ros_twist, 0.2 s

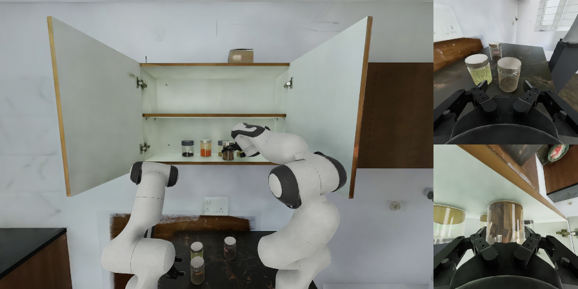R 533 -88 725, 71 56 -42, -62 79 1, 85. L 314 188 103, 32 -86 -40, -94 -33 -5, 85. Camera -577 21 919, 99 -3 -14, -3 -100 0

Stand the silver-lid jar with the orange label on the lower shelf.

right_twist: {linear: {x: 0.002, y: -0.003, z: 0.021}, angular: {x: 0.00, y: 0.00, z: 0.00}}
right_gripper: {position: 0.085}
left_twist: {linear: {x: 0.037, y: -0.132, z: -0.083}, angular: {x: 0.00, y: 0.00, z: 0.00}}
left_gripper: {position: 0.085}
